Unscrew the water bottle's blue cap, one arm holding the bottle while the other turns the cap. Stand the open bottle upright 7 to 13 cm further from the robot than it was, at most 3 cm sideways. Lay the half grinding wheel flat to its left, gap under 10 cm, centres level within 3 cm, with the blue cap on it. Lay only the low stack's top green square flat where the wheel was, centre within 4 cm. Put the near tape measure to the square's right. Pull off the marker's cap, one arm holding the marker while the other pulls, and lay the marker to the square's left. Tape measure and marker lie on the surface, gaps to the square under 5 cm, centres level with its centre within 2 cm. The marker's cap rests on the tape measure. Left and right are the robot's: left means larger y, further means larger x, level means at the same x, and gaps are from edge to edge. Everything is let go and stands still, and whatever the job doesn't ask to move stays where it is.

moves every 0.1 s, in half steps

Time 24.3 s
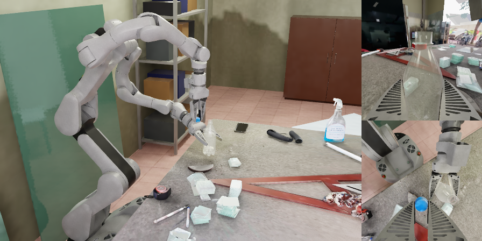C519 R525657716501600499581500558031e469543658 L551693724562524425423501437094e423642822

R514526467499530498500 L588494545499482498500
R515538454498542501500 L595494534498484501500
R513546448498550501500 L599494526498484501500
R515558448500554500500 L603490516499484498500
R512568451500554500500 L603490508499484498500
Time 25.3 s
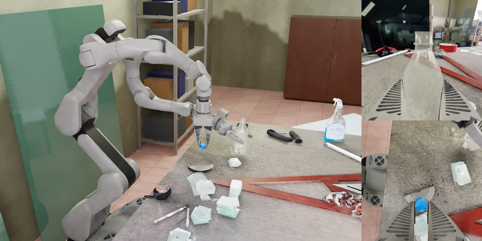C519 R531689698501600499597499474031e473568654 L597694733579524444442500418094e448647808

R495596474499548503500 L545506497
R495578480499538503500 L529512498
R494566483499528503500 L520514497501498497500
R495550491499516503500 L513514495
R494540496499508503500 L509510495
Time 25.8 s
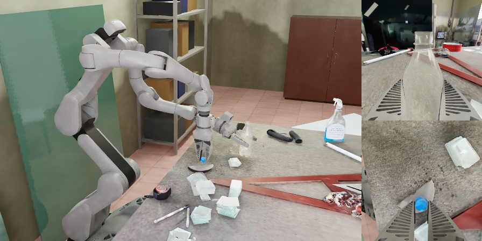C519 R531704694500600499587499451031e473583656 L602698733581524446444500417094e454646805

R495534498 L506506498
R496534495 L503502497
R499530496 L502500495
R501524496 L501500496
R502516495 L499500496
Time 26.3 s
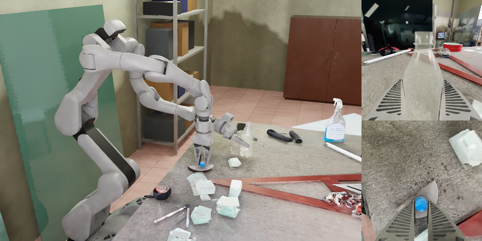C519 R530710695499600499586501449031e473588658 L603699733581523446444500417094e456646805

R502512495 L499500496
R501508496e497514499 L499500496
R501506496e497512497 L499502496
R495506493 L499502496
R497504492 L499500496
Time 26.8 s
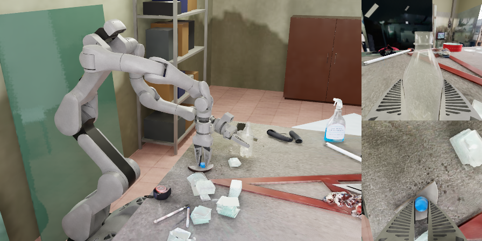C519 R530712695499600499586500450031e472590658 L603699733581523446444501417094e456646805

R499502492 L499500496
R500502494 L499502496
R500502494 L499502496
R500502494
R498502494
R498502494
R499500496
hold
R501500496
R501500496
R501500496
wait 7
R502500499500502500519 L500500500500500500517
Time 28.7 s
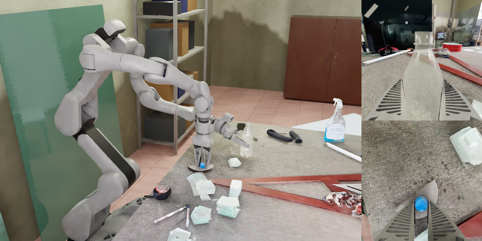C519 R530712694499600498587500450031e472590658 L603699733581523446444501417094e456646805

R502500499500502500519 L500500500500500500517
R500502500500500500512 L500500500500500500512
R499502503
hold
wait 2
R497486503 L489494510
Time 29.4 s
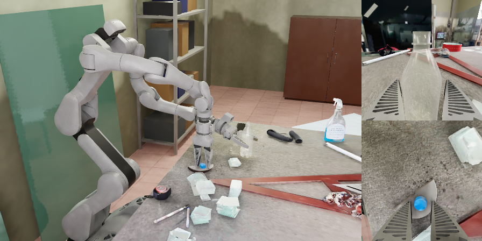C519 R530711694499600498586500450048e472589657 L603698733581523445444501417109e454646805

R499472503 L477490519
R500442494501504497524 L456488537
R499424485503508497524 L438486547
R497432450506522492514 L426484548501504504494
R496446423510534488500 L421484545504508505494
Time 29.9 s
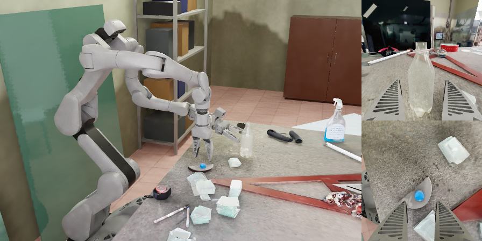C519 R530699692503600501583498445071e471582649 L592694740580523444443501418107e443647812

R488458396512544485500 L435486525510522505488
R489460387515550484500 L447490506515534507488
R484464383515552484500 L463486496520542508490
R485466386517552481500 L469482490522546507500
R484470389514550480500 L476478485522548507500
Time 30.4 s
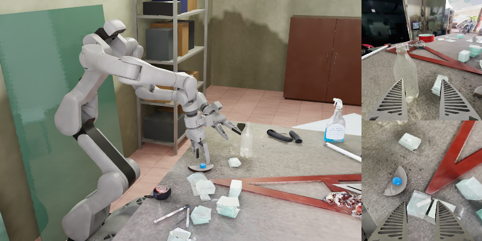C519 R527689663522597508550495414072e447582617 L576692739554538425418506444089e449636826

R482474385514552480500 L478478485522548507500
R480482384512552481500 L481476488521548505500
R479488380510552480500 L483474489521548505500
R474500380508552480500e368532471 L486470490521546505500
R467508378506554481500e373534484 L490466489520546503500
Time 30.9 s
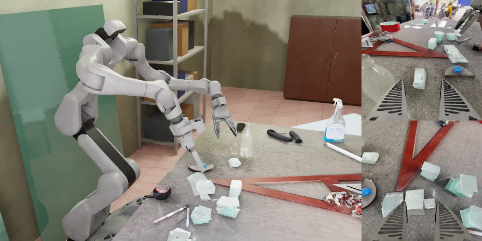C519 R524684637542591502513496401072e419585604 L566690734518554418402504482089e471624829

R458524375504554482500 L488468483520548501500e611418473
R458528377501552480500 L491468480520548501500e615400465
R463528373500552481500 L498468477519546493500
R461530374500552481500 L501470466516546486500
R468526382498546484500 L492482454515546482500
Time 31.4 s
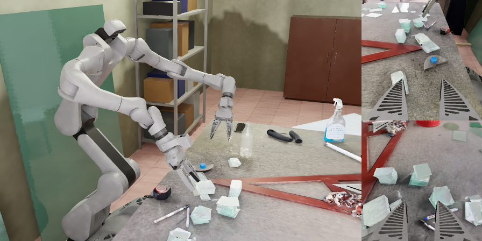C519 R515690604554581479464499407072e395590604 L554692726479571432405501531089e498602816

R471524396499542485500 L495484444514546480500
R499520420499528490500 L483492434512548481500e562440416
R519522440498516494500 L483492428512550479500
R525516470501508497500 L483494428512550479500
R520510491 L470504428513550483500
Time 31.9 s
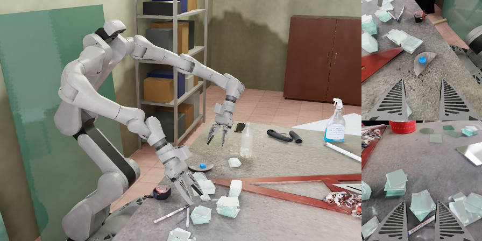C519 R517695588554577467448501415072e395593605 L546697714466583456427506569089e511590795

R512504498 L470504428513550483500
R505500502 L469506426513550483500
R501500504 L469506430512548485500e500466362
L471506436512544487500e486472360
L482498443507534489500
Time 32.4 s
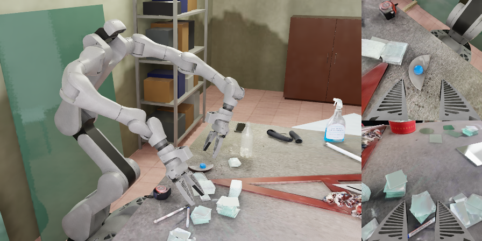C519 R518695588555577467448501415072e396593605 L538702701463591482460502592089e512584764

L482498449504526492500
L487500469502516495500
L489498476501510497500e485498463
L494498489
L497496492
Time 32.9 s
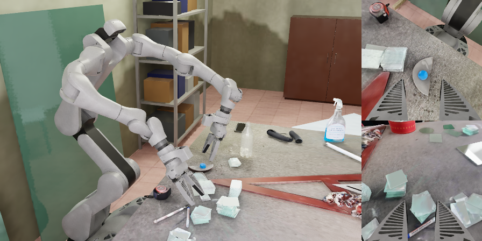C519 R518695588554577468448501415072e396593605 L535703697465593488470501595089e507583750

L498496494
L498496494e505496509
L499498496e506496511
hold
hold
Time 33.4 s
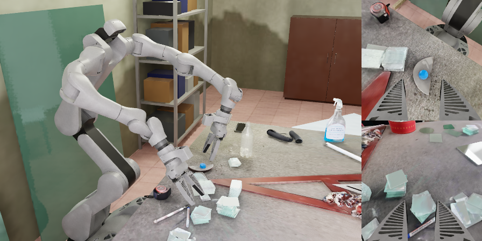C519 R518695588554578468448501415072e396593605 L536702696465593488470501596089e507583750

L497500497e505498507
L496498495e506496511
L497498497e507496513
hold
hold
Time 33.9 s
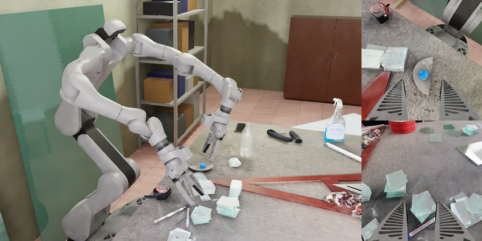C519 R518695588554578468448501415072e396593605 L535702696465593488470501596089e507583750

L497500497
L496498495e505498507
L499498496e506496511
hold
hold
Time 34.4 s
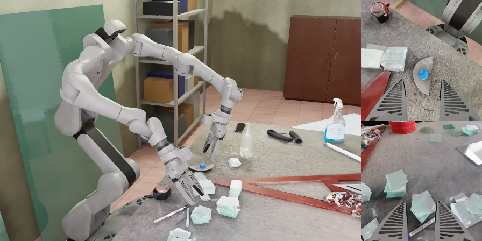C519 R518695588554578468448501415072e396593605 L536702696465593488470501595089e507583750

L497500497e505498507
L496498495e506496511
L497498497e507496513
hold
hold
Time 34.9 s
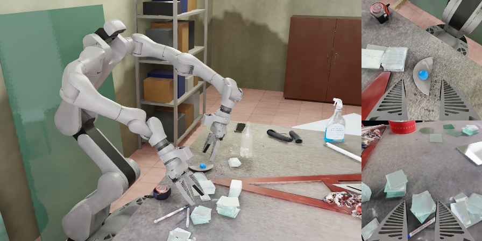C519 R518695588554578468448502415072e396593605 L535702696465593488470501596089e507583750

L497500497
L496498495e505498507
L499498496e506496511
hold
hold
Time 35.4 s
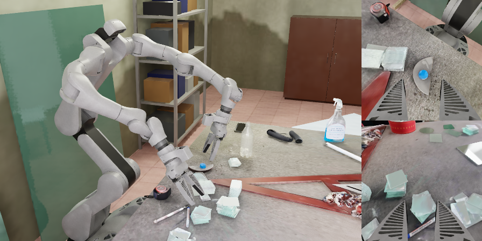C519 R518695588554578468448502415072e396593605 L536702696465593488470501595089e507583750

L497500497e505498507
L496498495e506496511
L496498495e507496513
hold
hold
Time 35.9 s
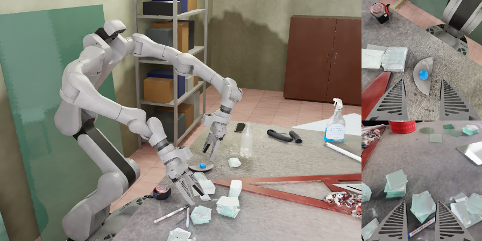C519 R518695588554578468448502415072e396593605 L535702696465593488470501596089e507583750

hold
L497498497e505498509
L499498496e506496511
hold
hold
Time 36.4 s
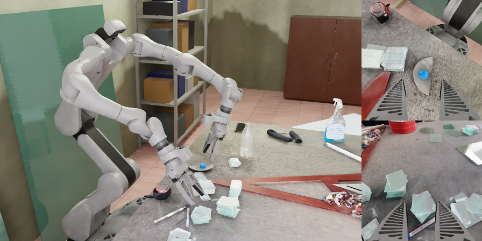C519 R518695588554578468448502415072e396593605 L536702696465593488470501595089e507583750

L497500497e505498507
L497498497e506496511
L497498497e507496513
hold
hold
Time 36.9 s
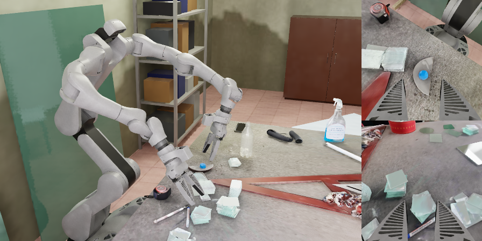C519 R518695588554578468448502415072e396593605 L535702696465593488470501596089e507583750

hold
L497498497e505498507
L499498496e505498509
hold
hold
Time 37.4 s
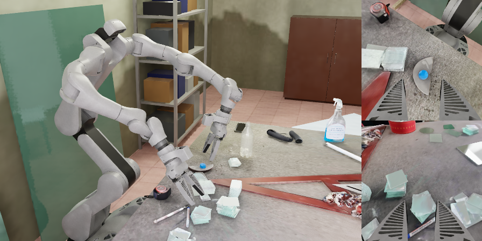C519 R518695588554578468448502415072e396593605 L536702696465593488470501596089e507583750

L497500497e505498507
L496498495e506496511
L497498497
hold
hold
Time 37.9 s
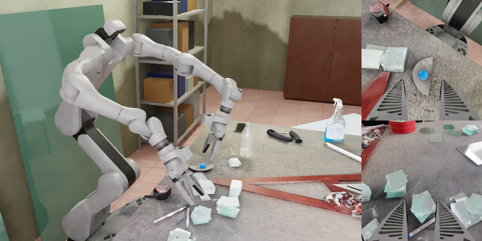C519 R518695588554578468448502415072e396593605 L535702696465593489470501596089e507583750

L499498496
L499498496e505498509
L499498496e506496511
hold
hold
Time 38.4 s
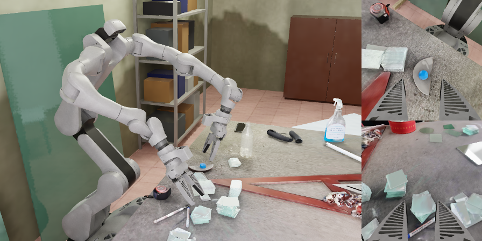C519 R518695588554578468448502415072e396593605 L535702696465593488470501596089e507583750

Le506498511
L497498497e507496513
L497498497e507496513
hold
hold
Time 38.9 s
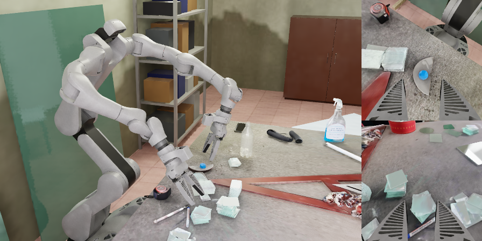C519 R518695588554578468448502415072e396593605 L535702696465593488471501596089e507583751

hold
L497500497
L499498496e505498509
L496498495e506498511
hold
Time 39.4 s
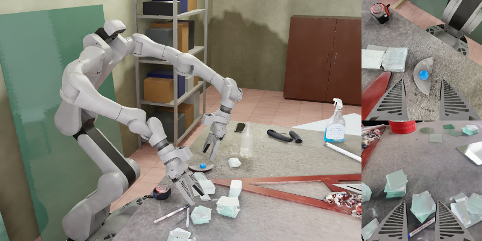C519 R518695588554578468448502415072e396593605 L535702696465593488471501596089e507583751

hold
hold
hold
Le505498509
Le506498511
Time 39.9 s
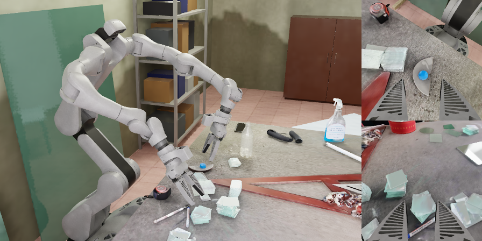C519 R518695588554578468448502415072e396593605 L535702696465593488470501596089e507584749

Le506498511
R510510492500498500500 L494510496
R519520487 L490522497500502500500
R520530484 L482538496
R521536486499498503500 L480548497500504500500
R517534490 L478550497
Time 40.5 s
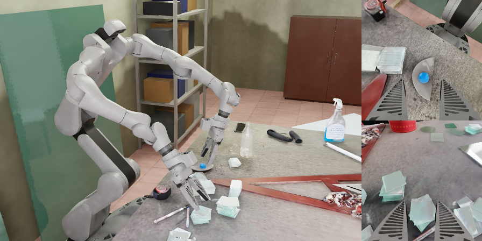C519 R523700585555577468449501414072e401595605 L533709695466593489472501596089e504587747

R513532493 L477550495
R507528495 L482542496
R503526497 L486534496
R499520498 L490524495
R496516499 L492518494
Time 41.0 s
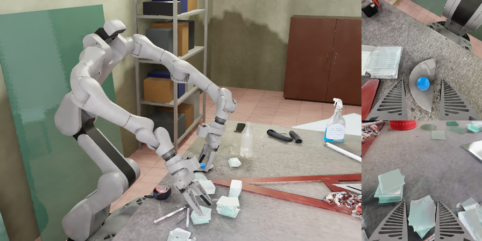C519 R525704584555578469449501414072e405597605 L530717695466593489472502596089e502592745

R496510499 L494512496
R496508499 L497510497
R496506499 L497508497
R494506500 L499506498
R494506500 L499504498
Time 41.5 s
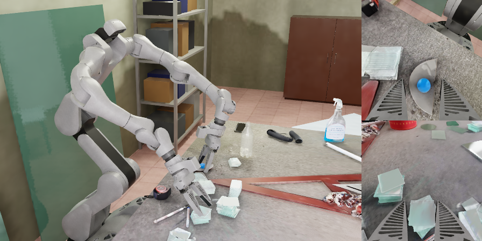C519 R525705584555578469449501414072e405597605 L529718694466593488472502596089e502593745

R495506498
R495506498
R493506498
R494506500
R494506500
R494506500
R494506500
R496504499
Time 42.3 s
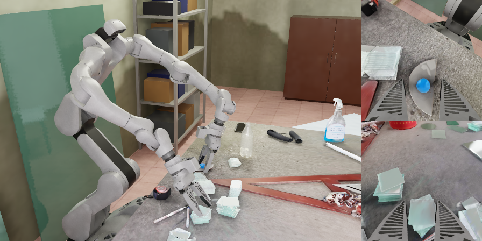C519 R525705584555578469449501414072e405598605 L529718695466593488472502596089e502593746

hold
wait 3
R499500498500500500495 L500500500500500500495
R501500497500500500495 L500500500500500500495
R501500497500500500491 L500500500500500500491
R500500500500500500491 L500500500500500500491
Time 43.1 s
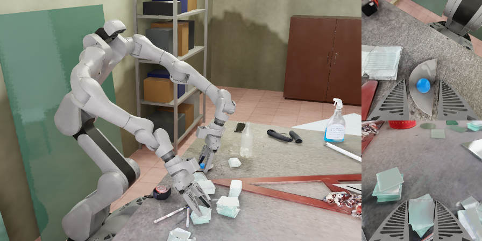C519 R524706584554578468449501414062e405598605 L529718695466593488472502596078e502593746

R501500502500498500491 L500500500500500500491
R501500502500498500491 L500500500500500500491
R501500502500500500491 L500500500500500500491
R501500502500500500491 L500500500500500500491
R501500502500500500495 L500500500500500500491
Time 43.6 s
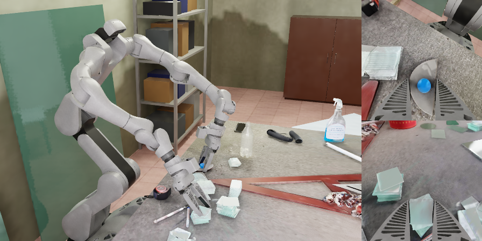C519 R524706584555578469449501414058e405598605 L529718694466593488472502596063e502593746

R503500501500500500495 L501500502500500500491
R502500499500500500495 L501500502500500500495
R502500499500500500506 L501500502500500500495
R499486503 L503486508500500500495
R496470506 L507474513500498500506
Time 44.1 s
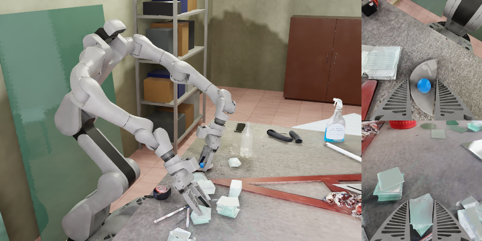C519 R524705584554578469449501414058e404597605 L529717695465593489472501596063e504592749

R497462522500492500500 L519470529499486498500
R502462535501486497500 L530476549499476496500e569440641
R508468569501474497500 L543480580499460498500e563440658
R509474597500466500500 L555484601500452500500e540452649
R508480618500460500500 L561490599502452499500
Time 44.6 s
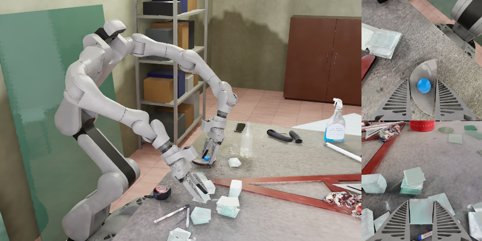C519 R524698600560578480467501405058e399594605 L537714709470593480449502586063e514583774

R508480623500456500500 L553494589500454500500
R506486625500456500500 L551496588500454500500
R506490623500456500500 L551496590500454500500
R505500628500454500500 L551496588500454500500
R505506628500454500500 L551496588500454500500
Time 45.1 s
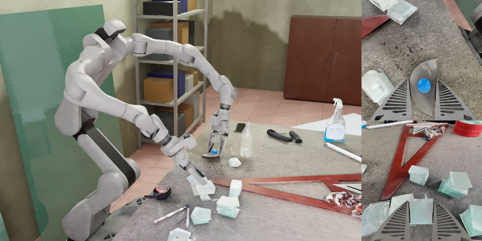C519 R526696628563577502502501400058e400593604 L548714728479593471422502562063e513579795

R503512628501454502500 L549498589500454500500
R503514628501454502500e536524506 L549498589500454500500
R505514628500452500500e541528509 L549498589500454500500
R491528630501454504500 L548498587500456500500
R495524629501454504500 L549496584500456500500e473506556
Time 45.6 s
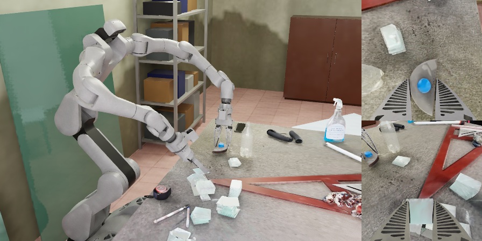C519 R527699662556577530545501411058e410598606 L562713752493593465403502524063e508577811

R501518627500452500500 L549496584500454500500e472508552
R503516626500452500500 L534512590501454502500
R505512628500454500500 L537508580501454502500
R506512619500458500500e568536535 L544500559500456500500
R505514609500462500500e560538538 L547500549500456500500
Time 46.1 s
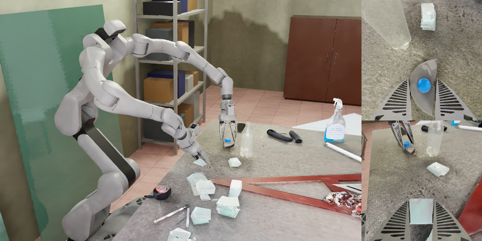C519 R529703691541577549576501435058e426604612 L574713769507593465401502485063e504578819

R494538585501478502500 L545500531500456500500
R496546565501490502500 L545502520500456500500
R501542544 L546502503501456502500
R500538530 L543502491501456502500
R501528515 L543502483500456500500e511518477
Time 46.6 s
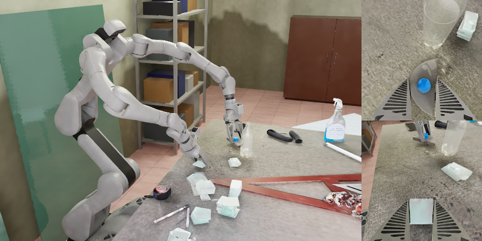C519 R528712703536578552581502441058e433611618 L587713772521593471415503447063e505579816

R500522506 L543504483500458500500e512522474
R501514502 L533514486501458504500
R501510502 L534512482501456504500
R501506502 L539506478499458503500
L539506478498458501500
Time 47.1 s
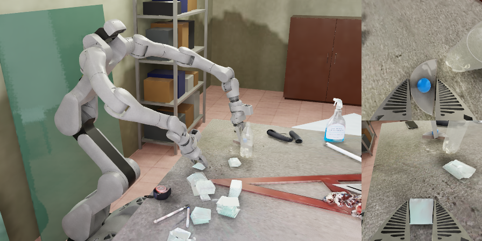C519 R528715704536578552581502441058e433612620 L597713769529593480439502421063e509583808

L536506481500462500500
L527508482501468502500
L522512484501478502500
L519518483498486501500
L514516485498494501500
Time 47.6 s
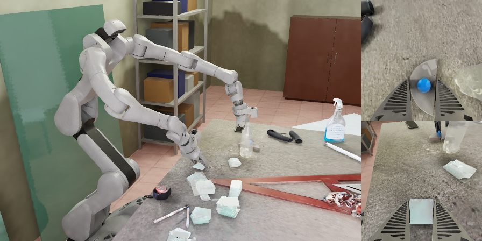C519 R528715704536578552581502441058e433613620 L604716767533594488461502408063e512586795

L512514485
L511508490
L510504492e500506487
L508498493e500504500
L494508496
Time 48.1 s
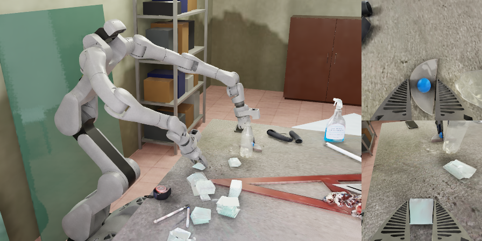C519 R528715704536578552581502441058e433613620 L606718766533593488461502408063e513588789

L495504498
hold
hold
hold
hold
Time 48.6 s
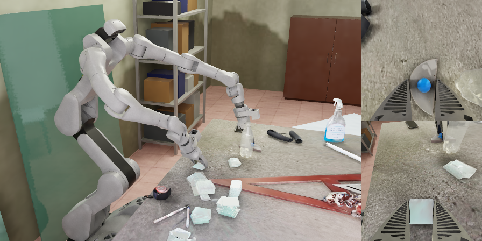C519 R528715704536578552581502441058e433613620 L606718766533594488461502408063e513588790

R500500500500500500516 L501500497500498500522
R500500500500500500516 L502500499500498500522
R500500500500500500511 L499500498500500500514
hold
hold
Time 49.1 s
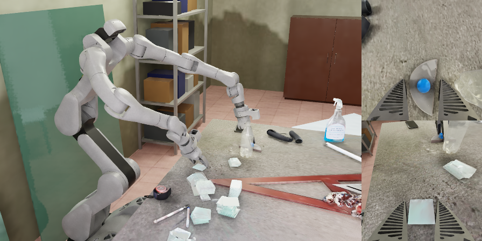C519 R528715704536578552581502441073e433612620 L606718765534593488461502408083e512588790

hold
hold
R499484496 L496486501
R495470491 L492470503
R489450474496502501517 L486448509
R485438463495504504517 L482434515500502500500
